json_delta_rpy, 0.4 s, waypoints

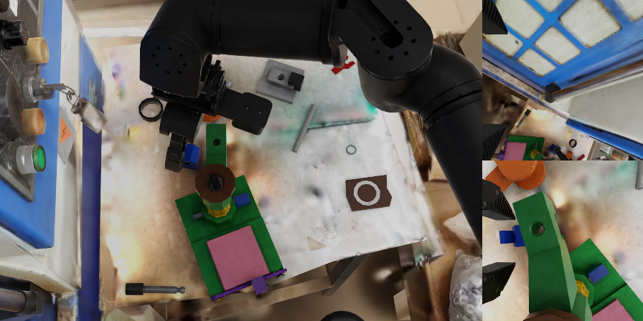R 527 -179 80, 10 7 -99, -47 88 1, 57. L 265 234 528, 54 -9 -84, -16 -99 0, 108. Camera 169 35 1039, 26 -26 -93, -71 -71 0

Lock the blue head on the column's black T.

{"right": {"position": {"x": -4.2, "y": -9.9, "z": -13.7}, "rotation": {"roll": -1.6, "pitch": 1.0, "yaw": 5.6}, "grip": 0.52}}
